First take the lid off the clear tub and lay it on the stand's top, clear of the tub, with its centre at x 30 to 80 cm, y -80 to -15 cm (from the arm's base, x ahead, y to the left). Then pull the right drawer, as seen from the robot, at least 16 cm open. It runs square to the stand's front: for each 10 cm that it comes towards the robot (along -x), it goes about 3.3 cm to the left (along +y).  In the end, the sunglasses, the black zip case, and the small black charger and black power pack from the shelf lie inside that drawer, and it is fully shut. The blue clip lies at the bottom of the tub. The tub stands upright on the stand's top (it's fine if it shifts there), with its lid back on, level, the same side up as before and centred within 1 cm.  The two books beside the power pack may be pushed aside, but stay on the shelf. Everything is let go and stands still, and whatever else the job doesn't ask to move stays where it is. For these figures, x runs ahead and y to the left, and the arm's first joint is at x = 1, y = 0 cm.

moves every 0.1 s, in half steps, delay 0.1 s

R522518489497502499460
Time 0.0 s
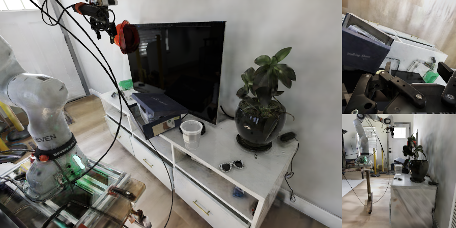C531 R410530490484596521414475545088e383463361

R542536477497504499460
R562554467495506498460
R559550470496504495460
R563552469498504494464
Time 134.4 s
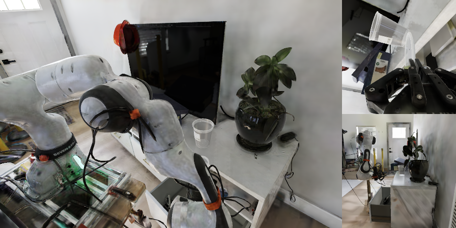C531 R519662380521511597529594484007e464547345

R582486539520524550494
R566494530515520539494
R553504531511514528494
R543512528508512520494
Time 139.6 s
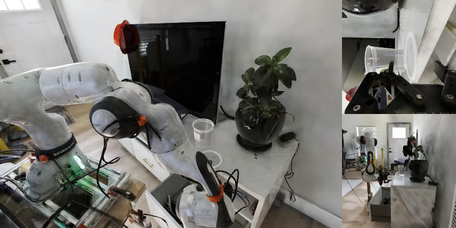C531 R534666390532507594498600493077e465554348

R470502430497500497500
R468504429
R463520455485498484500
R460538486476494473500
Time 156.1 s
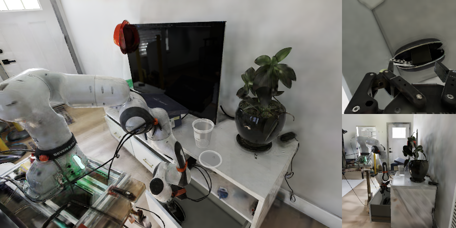C531 R483748398515592535529530409079e458578387

R504458505501498497500
R507414506502496495500
R523396525508488482500
R538390543514482471500
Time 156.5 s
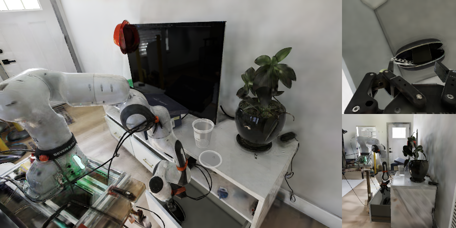C531 R483742399516592535532529410079e460573387

R548398561519476460500
R547410565517474457500
R546420561516472453500
R547428559515472451500
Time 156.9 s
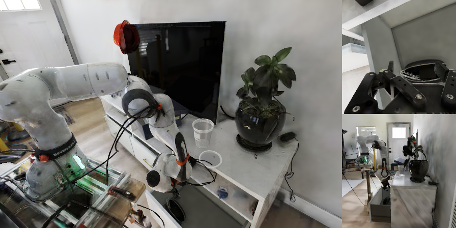C531 R490729410528584546549529418079e464562387

R545432555515474451500
R544434551514474449500
R542438548514474449500
R541440544514476449500
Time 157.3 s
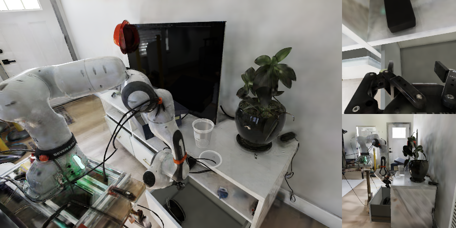C531 R496720418539573557564523427079e465557387

R538448543515478451500
R535458540513482456500
R530468533511484463500
R526478528510488470500
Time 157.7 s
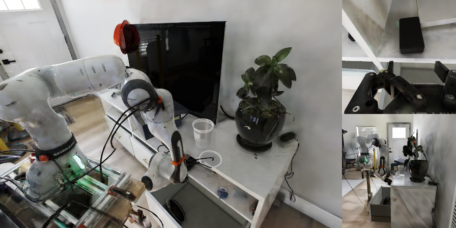C531 R501712425547558567576513436079e465556387

R522488524508490476500
R517496521507492480500
R512502519506492483500
R511506517506492483500
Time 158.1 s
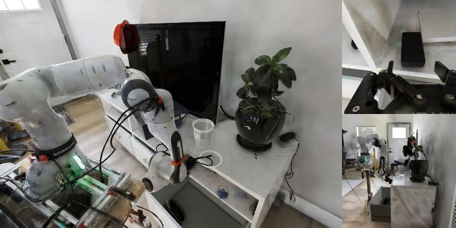C531 R504708429550550571580505440079e465556387

R511508517507492484500
R514510518505492485500
R515512516506492487500
R511516513505494490500
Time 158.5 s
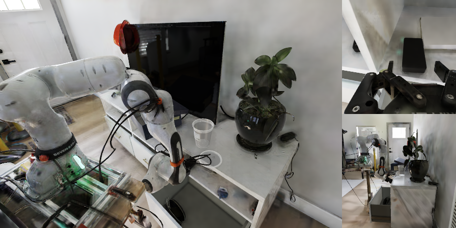C531 R504707431551546573581502441079e465557387

R508518510504494494500
R505518507503496497500
R504518505503496497500
R504516505503496497500
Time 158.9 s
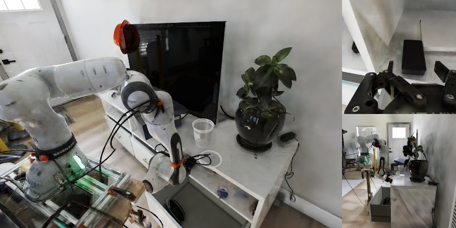C531 R505706432552544573581501442079e465558387

R504516505
R502514506
R501510504
R501504504
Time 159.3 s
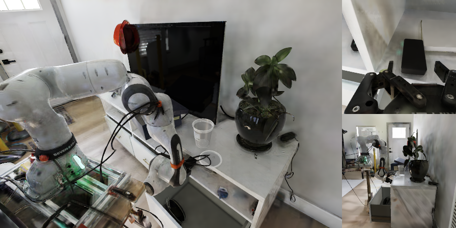C531 R505708432551542575583499444079e464560388

hold
R503496497
R500496496
R500496496
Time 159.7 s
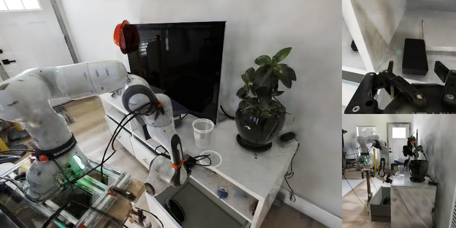C531 R506709432551542575583500444079e463562389

R499496498
R499496498
R499496498
R499496498
R499496498
R511506511
R521514520
R527522526
R529528529
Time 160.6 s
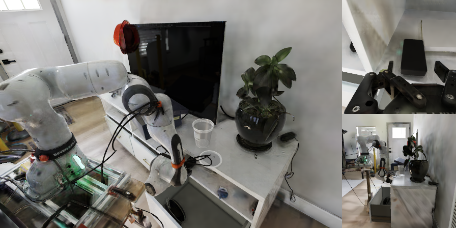C531 R508709433551541575583500443079e463562389

R518532525
R515536522
R514536518
R513536516494504502500
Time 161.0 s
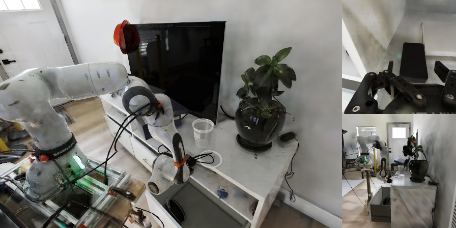C531 R510710436551541576583501444079e463564390

R515536516494504502500
R514536518496504501500
R514534518
R512532515
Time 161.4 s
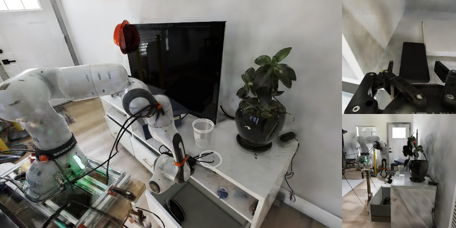C531 R511712438551541575583500444079e462566391

R508528510
R507526506
R506524504
R506522504494502502500
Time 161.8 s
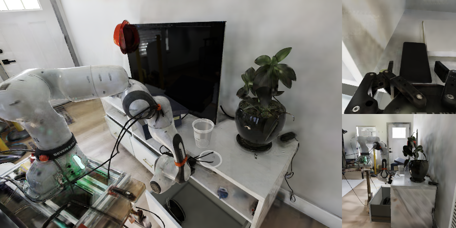C531 R512713439551541576583500444079e461567391

R504520505494502502500
R504516505
R501512504
R501508502
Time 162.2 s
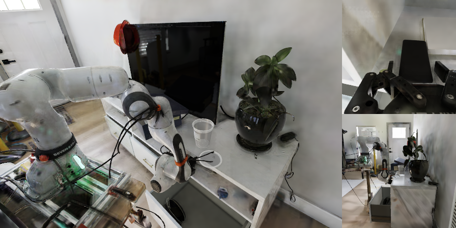C531 R512715439552543574582500443079e461568391

hold
hold
hold
hold
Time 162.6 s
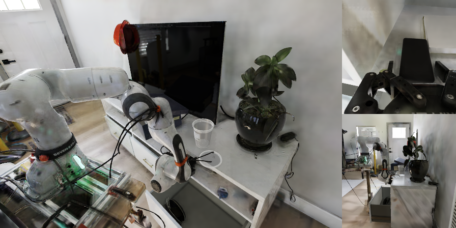C531 R513716440552543574582500443079e460569391

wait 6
R499496498500500500460
R499496498500500500460
R499496498500500500460
R499496498500500500460
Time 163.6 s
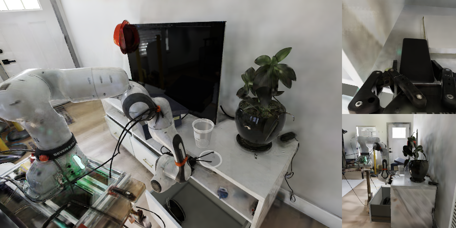C531 R513716440552543574582500443057e460569391

R499496498500500500460
R499496498500500500460
R499496498500500500460
hold
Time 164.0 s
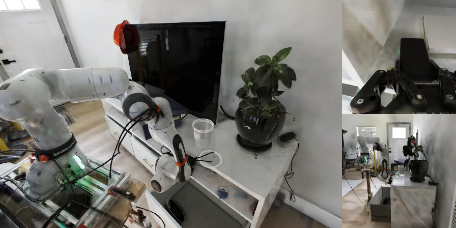C531 R513716440552543574582500443057e461569391

hold
hold
hold
hold
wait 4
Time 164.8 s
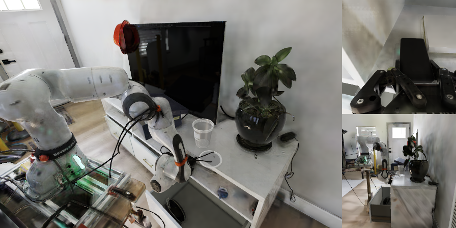C531 R512716439552543574582500443057e461569391

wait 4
R483482483497498503490
R466464464493498505490
R452452444485494512490
R447444431477492518490
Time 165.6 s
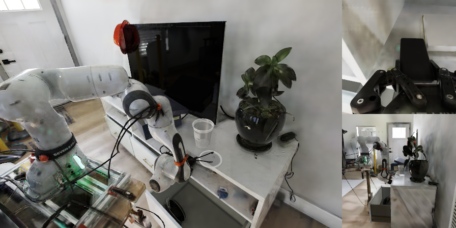C531 R510714437551545573582501443057e462565391

R449444436476490520490
R445444438471488524490
R439448438469486530490
R447458454475488525490
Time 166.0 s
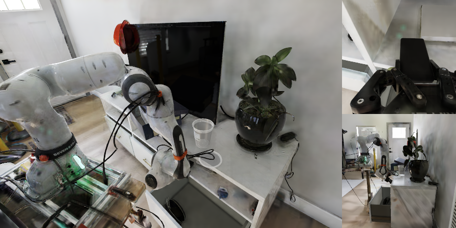C531 R503708424543561566584501445057e464551392

R446470450474488527490
R444482445471486529490
R453492456475488525490
R463518461476490522490
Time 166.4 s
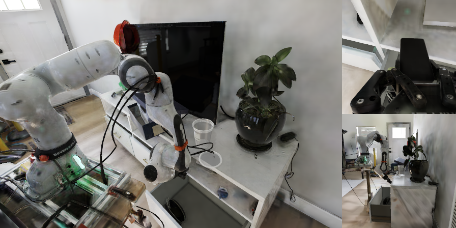C531 R495705415531575558586504449057e464542394

R471542464478492521490
R471566460478492521490
R482562471483492517490
R492582473484492515490
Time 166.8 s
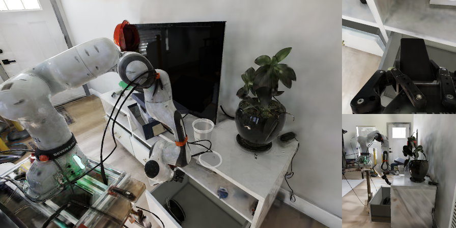C531 R490708409524582551587506450057e463541396

R497598475482494514490
R500612472480494514490
R502598482483494511490
R502604482483494511490
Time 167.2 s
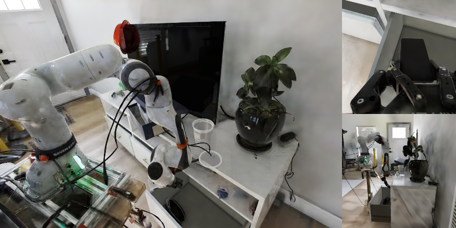C531 R487719404516588544587508451057e462550398

R502608482483494511490
R503614480481494512490
R504602483484494508490
R505596485485494506490
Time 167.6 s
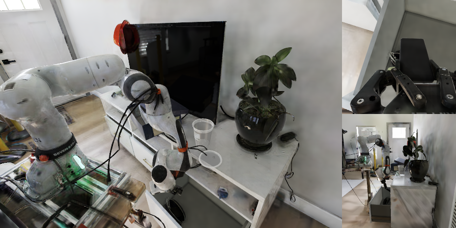C531 R485728401511592538587510452057e460559399

R504586488486494503490
R505578490486494503490
R505570491488496503490e475576497
R506562493491496504490e478568494
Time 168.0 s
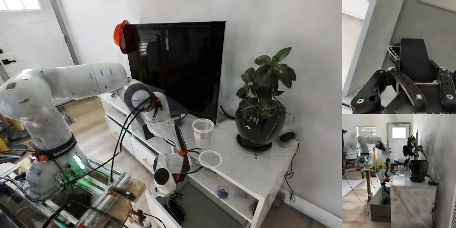C531 R484738398508594532588509453057e458568400

R507556497493496503490
R504550500494498502490
R503548503
R501546504494498502490
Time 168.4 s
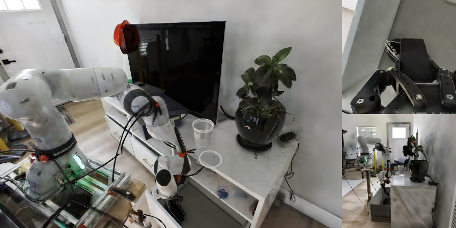C531 R484742396507595530588508453057e456573400

R501546502
R501540504
R501534508
R501528508
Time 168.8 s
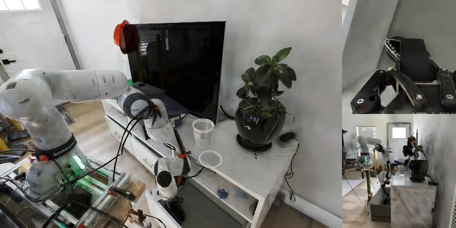C531 R484745395506596529588509453057e455575399

R502524510e491526493
R502522510
R502522510
R503520507
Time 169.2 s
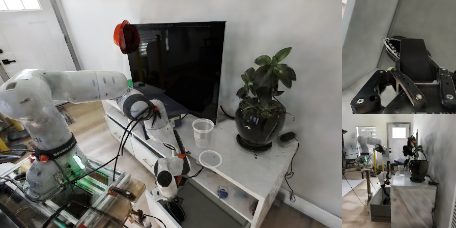C531 R483746396505596527588508454057e454577399

R505516502
R504510500
R504504500
R504498500
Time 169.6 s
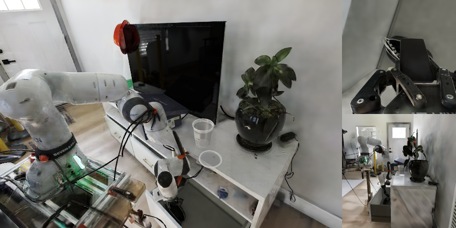C531 R484748396505596527588508454057e453579399

R503496501
R502494499
R498496501
R498496501
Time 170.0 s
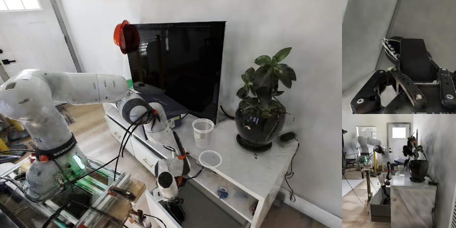C531 R484749396506596528588508454057e453580398

R497496503
R498496501
R498496501
R498496501
R498496501
R498496501500500500522
R498496501500500500522
R498496501500500500522
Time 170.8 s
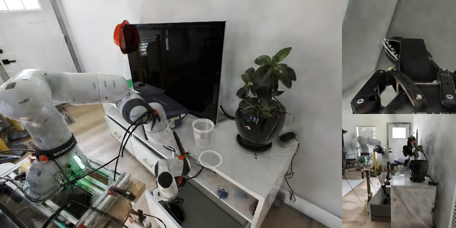C531 R484749397506596528588508454065e454580398

R497496499500500500514
R495498498498500501505
R495498498
R496500500
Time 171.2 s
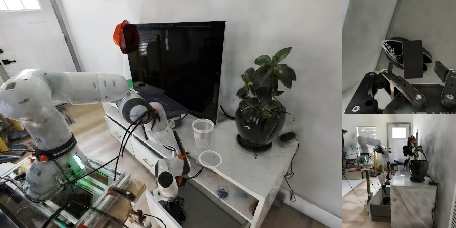C531 R484748397506596527588508454079e454579398

hold
hold
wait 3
R495454498
R491408495496502501500
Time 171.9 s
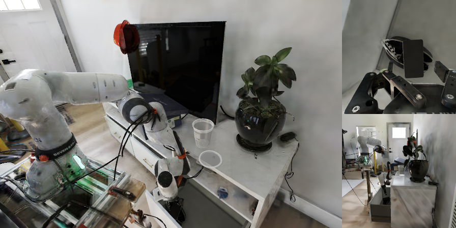C531 R484748396505596527588508454079e454578398

R464376480485510506500
R440358468477518511500
R408362457469522514500
R388372450466522518500
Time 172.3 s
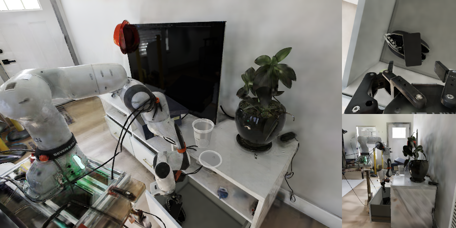C531 R478732392503599516585506447079e458564402

R386408446468520517500
R395440447473518513500
R408468446477520511500
R439486460483516507500
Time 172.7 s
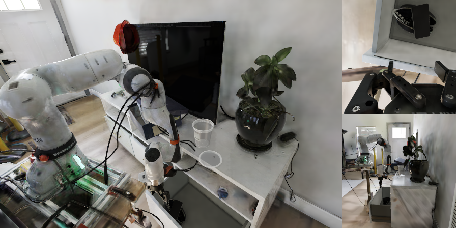C531 R463721385496600502581504441079e458553407

R453512463484516504500
R466528468487516501500
R469542469487514501500
R471546471489512500500
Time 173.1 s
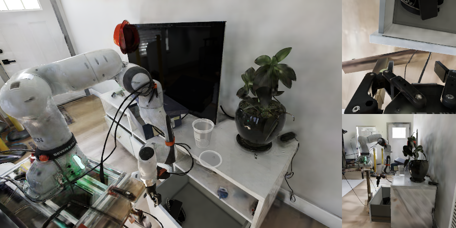C531 R452721379491599494577504436079e456554409

R489552478490510497500
R507556486494508496500
R520556492495508493500
R526552494495506493500
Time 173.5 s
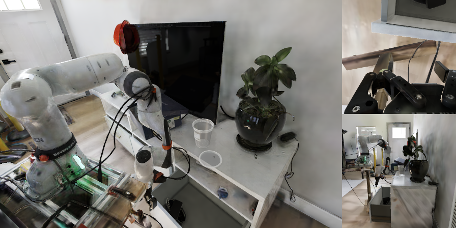C531 R447724377489599492576504435079e455558410

R526550494495506493500
R524548495496506495500
R520548496498506494500
R518548497498506494500e487548499
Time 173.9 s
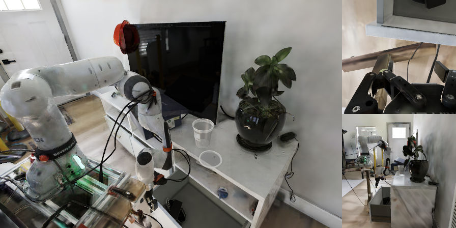C531 R448728377489599491576502435079e454562410

R517542495499506496500
R518536497499504496500
R518530497499504496500e489530500
R518526497499504496500
